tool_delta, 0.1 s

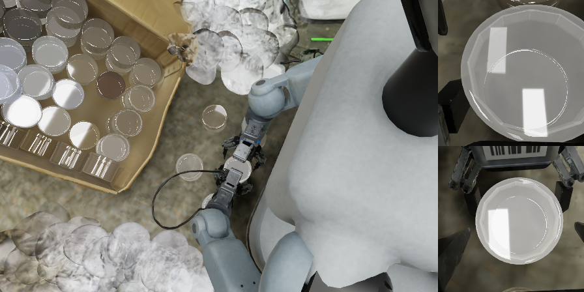R 66 1011 177, -21 87 -45, -91 0 42, 101. L 65 1065 171, 29 71 64, 91 0 -41, 92. Camera 1085, 0 97 23, 100 0 0

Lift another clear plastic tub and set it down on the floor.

R501497522500500500501 L501498502500500500487
